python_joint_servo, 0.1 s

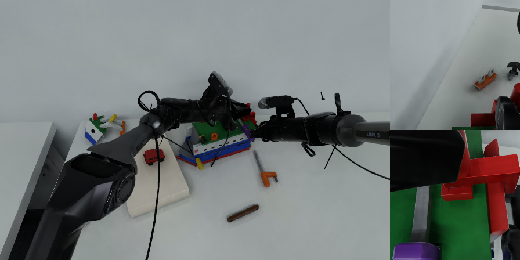R joints 12 125 -77 83 13 -82, 524 -145 57, 63 34 -70, 31 -93 -18, 10. L joints -20 152 -126 -90 48 104, 537 -95 131, 32 -91 -26, -94 -33 0, 9. Camera 37 36 585, 68 1 -73, -1 -100 -3
right.servo_j([0.210, 2.181, -1.335, 1.447, 0.222, -1.423])
right.gripper.move(0.010)
left.servo_j([-0.357, 2.648, -2.206, -1.566, 0.834, 1.816])
left.gripper.move(0.009)

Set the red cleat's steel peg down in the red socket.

right.gripper.move(0.000)
left.servo_j([-0.359, 2.644, -2.183, -1.581, 0.831, 1.839])
left.gripper.move(0.000)
